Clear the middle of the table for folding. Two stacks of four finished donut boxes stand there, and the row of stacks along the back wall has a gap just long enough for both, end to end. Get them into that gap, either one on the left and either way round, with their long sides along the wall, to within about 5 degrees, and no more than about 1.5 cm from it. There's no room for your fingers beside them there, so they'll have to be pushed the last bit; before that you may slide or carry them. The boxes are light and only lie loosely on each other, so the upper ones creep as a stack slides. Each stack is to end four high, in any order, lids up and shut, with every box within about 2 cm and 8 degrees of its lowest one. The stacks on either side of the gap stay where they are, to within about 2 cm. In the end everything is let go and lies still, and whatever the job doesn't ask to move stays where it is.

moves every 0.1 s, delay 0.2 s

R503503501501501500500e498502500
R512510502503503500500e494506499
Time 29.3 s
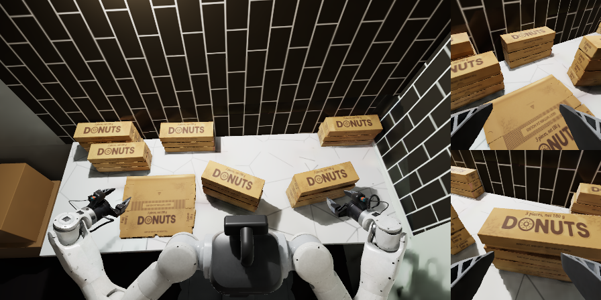C560 R607769354468559574592503538080e598757239 L384766356540558571587500451080e405749250

R524522502505505501500e487513498
R532534501506508502500e481519499
R534547500507509502500e475523500
R528558498508509502500e470526501
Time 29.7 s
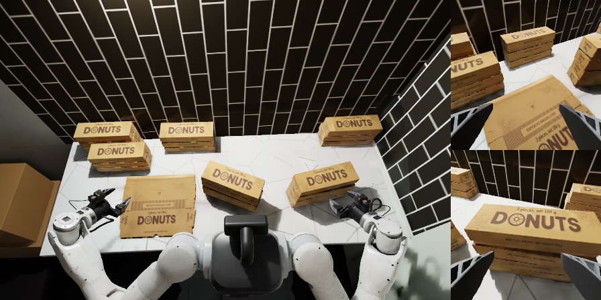C560 R614775354471556578594500534080e594760239 L384766356540558571587500451080e405749250

R518567497507508503500e467527503
R505572496506507503500e466527506
R491572498506505504500e466525508
R479567499505503504500e468522509
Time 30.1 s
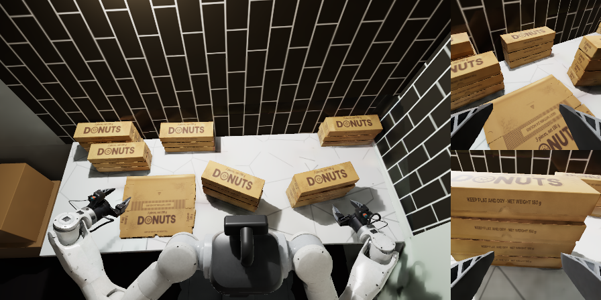C560 R623799353479547586597497525080e584770240 L384766356540558571587500451080e405749250

R473556501504501504500e472518509
R474541502503500503500e478513508
R482525502502501502500e486508505
R492510501e493503502
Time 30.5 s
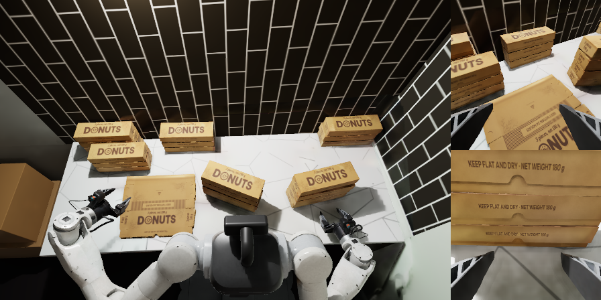C560 R615824354480541589597499523080e573777244 L384766356540558571587500451080e405749250

R498502500
hold
hold
hold
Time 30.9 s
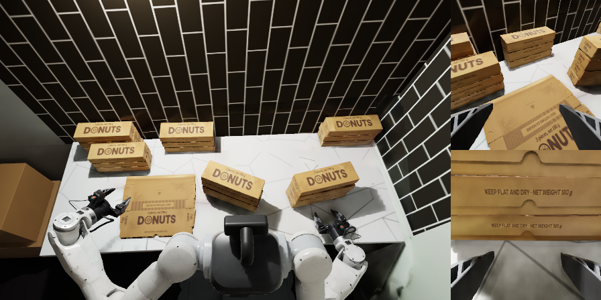C560 R612828354480539590598500522080e570779245 L384766356540558571587500451080e405749250

R499500506
R497500512
R495499516
R496499516
R496499516
R496499516
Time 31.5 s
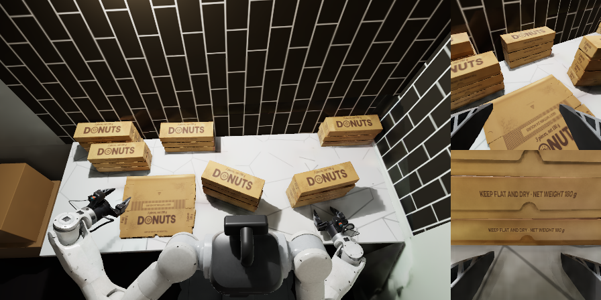C560 R611828358480539590598500521080e570780247 L384766356540558571587500451080e405749250

R496499515
R496499514
R496499514
R497499515500499500500
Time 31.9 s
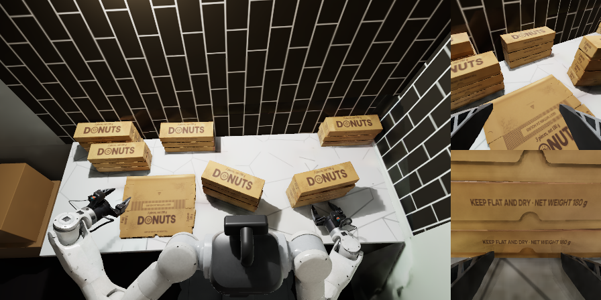C560 R610828364480539590598500522080e571782250 L384766356540558571587500451080e405749250

R497499515500497500500
R498499515501497500500
R497499515501497500500
R497500515500496500500
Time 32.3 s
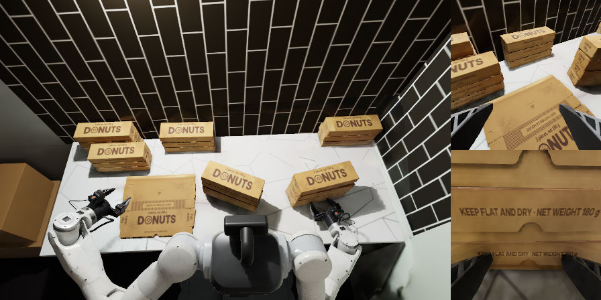C560 R609828369478539589597500523080e573784253 L384766356540558571587500451080e405749250

R497499516500496500500
R497499516500497499500
R496499515500497499500
R496499515
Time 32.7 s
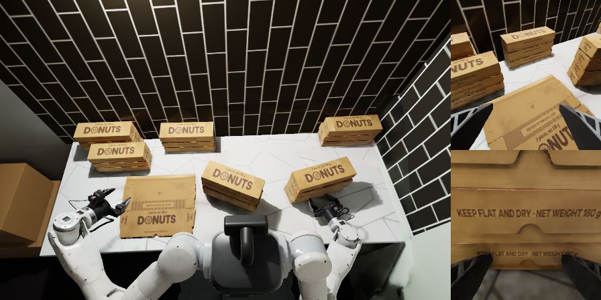C560 R608828375474539588596500528080e577785257 L384766356540558571587500451080e405749250

R496499515500498500500
R496499515500497500500
R496499515
R496499515500498500500
